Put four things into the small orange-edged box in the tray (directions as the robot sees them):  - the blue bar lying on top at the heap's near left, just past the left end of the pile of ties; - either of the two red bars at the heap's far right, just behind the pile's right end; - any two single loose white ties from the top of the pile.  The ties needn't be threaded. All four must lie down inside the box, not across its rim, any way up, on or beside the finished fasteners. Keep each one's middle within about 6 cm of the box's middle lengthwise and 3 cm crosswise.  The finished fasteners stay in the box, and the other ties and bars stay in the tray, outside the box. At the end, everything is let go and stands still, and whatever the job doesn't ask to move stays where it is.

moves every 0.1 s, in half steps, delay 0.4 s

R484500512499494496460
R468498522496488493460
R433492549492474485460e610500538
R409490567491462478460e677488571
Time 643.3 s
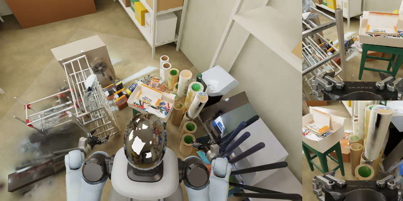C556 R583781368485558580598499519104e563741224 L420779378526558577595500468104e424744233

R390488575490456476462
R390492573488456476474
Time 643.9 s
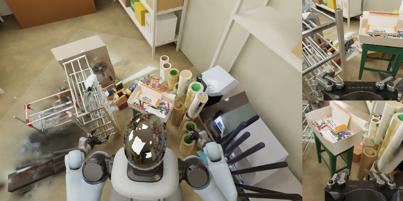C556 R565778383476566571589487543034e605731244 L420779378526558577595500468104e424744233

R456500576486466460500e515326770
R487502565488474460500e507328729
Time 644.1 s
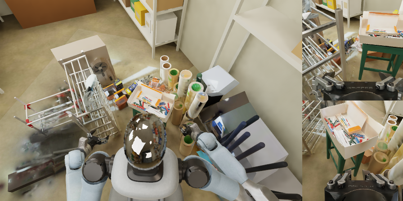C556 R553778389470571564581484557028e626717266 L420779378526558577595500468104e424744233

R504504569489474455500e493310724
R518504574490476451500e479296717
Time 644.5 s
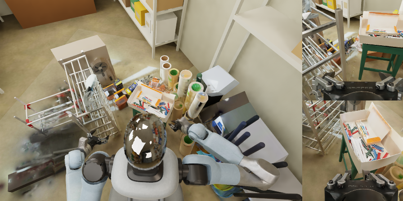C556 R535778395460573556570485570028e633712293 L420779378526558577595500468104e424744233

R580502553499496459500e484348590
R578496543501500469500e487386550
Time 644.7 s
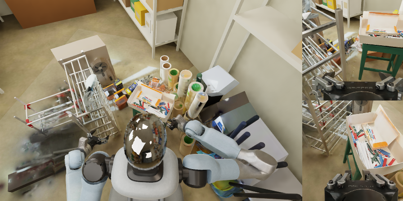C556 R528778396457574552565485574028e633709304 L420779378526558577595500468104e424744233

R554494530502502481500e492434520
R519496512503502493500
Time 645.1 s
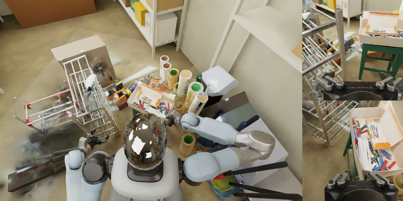C556 R531779402465581547557479579028e631692321 L420779378526558577595500468104e424744233

hold
hold
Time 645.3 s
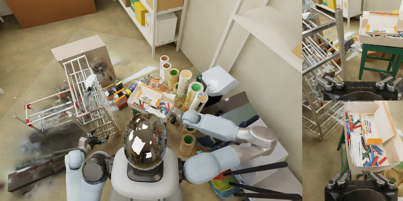C556 R535778405470583548556475579028e630686323 L420779378526558577595500468104e424744233

hold
hold
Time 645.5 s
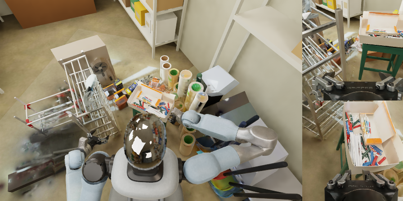C556 R535778405470582548556474578028e630686323 L420779378526558577595500468104e424744233

hold
R487510513497498503500
R476520528493496506500
R457538560488492509500
R442552584484490512500e440488613
R446560591484492512488e430492613
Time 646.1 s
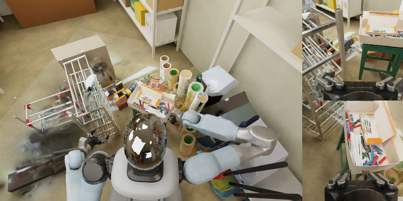C556 R535778404470583547556475579028e630686324 L420779378526558577595500468104e424744233

R459564586484494510488
R469566567485500506492
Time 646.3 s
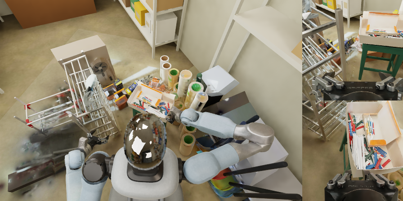C556 R531781407466584543555480581028e627686330 L420779378526558577595500468104e424744233

R477570551486504503500
R481558533488502503500
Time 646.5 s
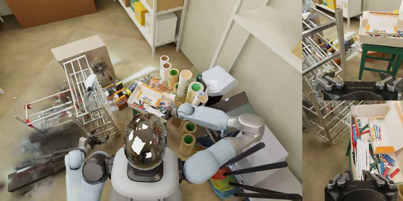C556 R523787415460584536552488585026e621686341 L420779378526558577595500468104e424744233

R490548527490502500500e458510539
R496524517e474498522
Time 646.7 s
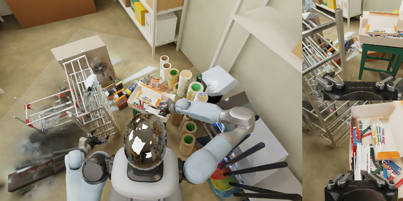C556 R518793422456585530550495586018e614687350 L420779378526558577595500468104e424744233

R502508510
R501498506
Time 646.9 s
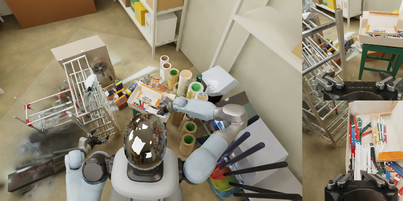C556 R515800426455586526551500586017e609690356 L420779378526558577595500468104e424744233

R499498504
R499498504
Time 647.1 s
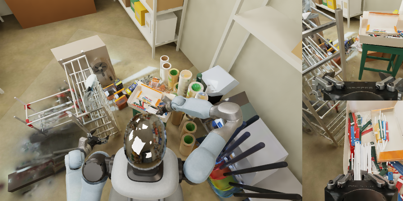C556 R514804427455586523551503586017e606691359 L420779378526558577595500468104e424744233

R499498502
hold
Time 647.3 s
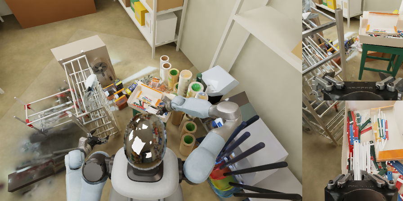C556 R514805428456587523551503586017e605691360 L420779378526558577595500468104e424744233

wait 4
R497510503
R493524506
R497530503
R502526501
R504514501500500500484
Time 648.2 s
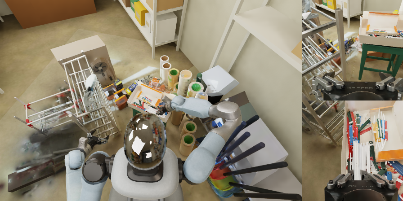C556 R514805428455586523551503586017e605691360 L420779378526558577595500468104e424744233

R502506500500500500484e495492505
R502504500500500500491e495490505
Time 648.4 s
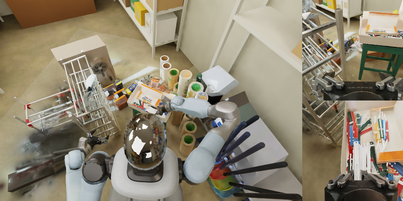C556 R513807429455586523551503586017e604692361 L420779378526558577595500468104e424744233

R502502501500500500495
R502502501500500500495
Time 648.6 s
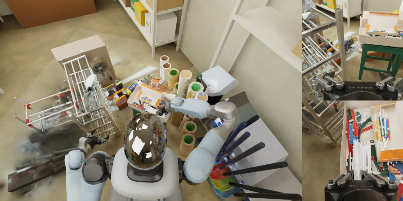C556 R513809429455586523551503586013e603693362 L420779378526558577595500468104e424744233

R502502501500500500495
R502488501
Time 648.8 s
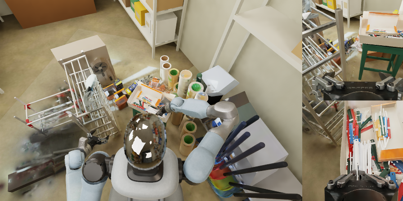C556 R513810429455586523551504586006e603692362 L420779378526558577595500468104e424744233

R503476503
R504456518507500496495
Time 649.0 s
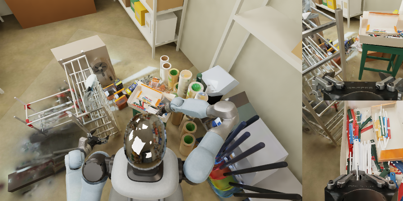C556 R513810429455586523551504586006e602692362 L420779378526558577595500468104e424744233

R507444531517500494495
R503448530517500494495
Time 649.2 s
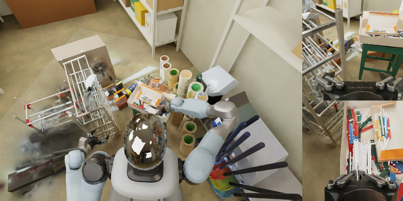C556 R513809429455586523551504586006e602692362 L420779378526558577595500468104e424744233

R503462520511498495495e498468500
R500480508e495478503
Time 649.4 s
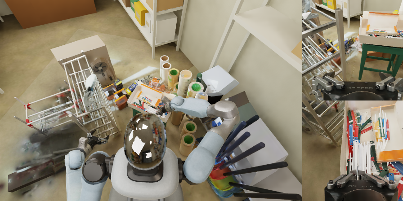C556 R514807429456586524551503586006e603690362 L420779378526558577595500468104e424744233

R501494504
hold
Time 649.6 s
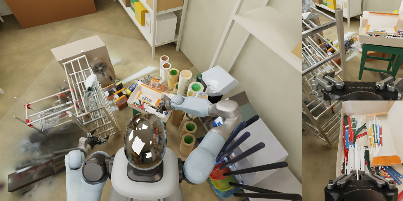C556 R514801433458586529551496586006e604687361 L420779378526558577595500468104e424744233

hold
hold
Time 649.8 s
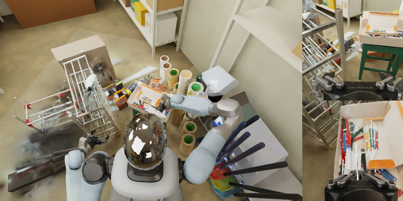C556 R514798435458585532550492586006e604685361 L420779378526558577595500468104e424744233

hold
R498500517503502495495
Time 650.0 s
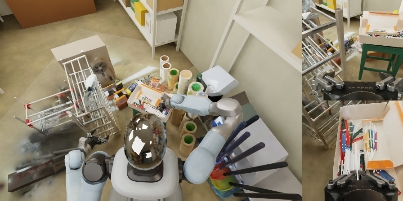C556 R514798435459585532550492586006e603684361 L420779378526558577595500468104e424744233

R496498534506502490495
R488494569511504479495
R485490602517506469495
R468490617521504468495e384484565
R466502617519506469495e367494562
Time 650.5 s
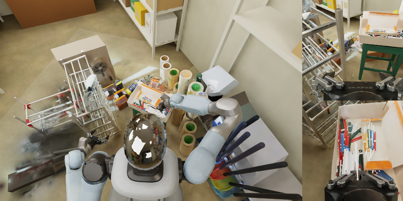C556 R514798437461586533550490586006e601684363 L420779378526558577595500468104e424744233

R466518592514506474495
R465528570510506483495
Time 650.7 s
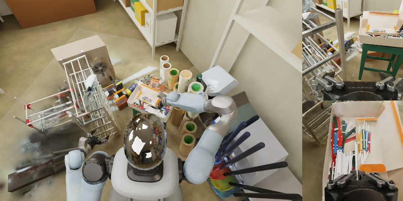C556 R513798444470588538550481584006e595683367 L420779378526558577595500468104e424744233

R471528542504504493495
R472518531e447512512
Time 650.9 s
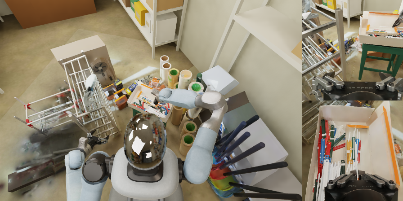C556 R509798455480587544549470582006e583682374 L420779378526558577595500468104e424744233

R483512523503498503495e471504507
R488512517506496507495
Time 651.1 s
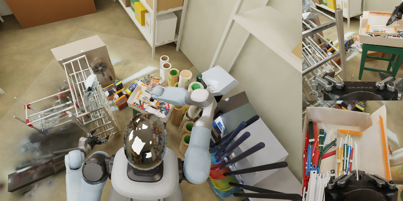C556 R505799464488587549547462579006e572684378 L420779378526558577595500468104e424744233

R502518508507494513495
R506526501510492518495
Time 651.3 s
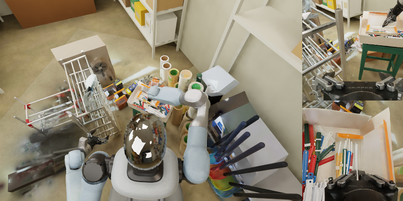C556 R501802467490586550547460579006e565687380 L420779378526558577595500468104e424744233

R507518496507496511514
R506510492500500502507
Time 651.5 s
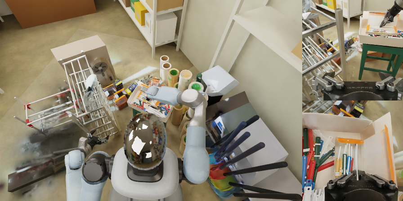C556 R498803469487585551547460579006e563687380 L420779378526558577595500468104e424744233

hold
hold
